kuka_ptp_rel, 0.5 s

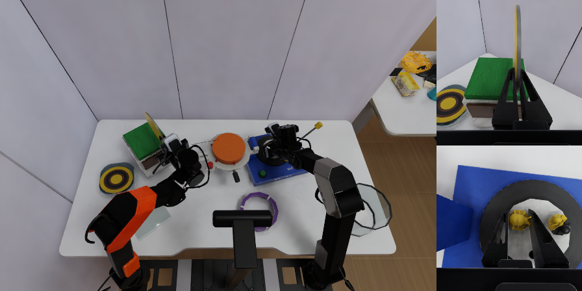R joints 17 114 -74 3 3 -5, 468 -177 69, 65 27 -71, 38 -93 0, 24. L joints -44 99 -56 -46 79 -5, 384 218 244, 80 60 -7, 60 -80 4, 5. Camera -81 49 943, 53 -2 -85, -1 -100 2

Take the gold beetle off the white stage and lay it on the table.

R: PTP_REL {A1 1.67, A2 -3.18, A3 -9.17, A4 15.13, A5 -0.73, A6 -1.40}
R: GRIP(0.0)
L: PTP_REL {A1 0.07, A2 -0.04, A3 0.14, A4 -0.09, A5 -0.70, A6 56.35}
L: GRIP(0.0)
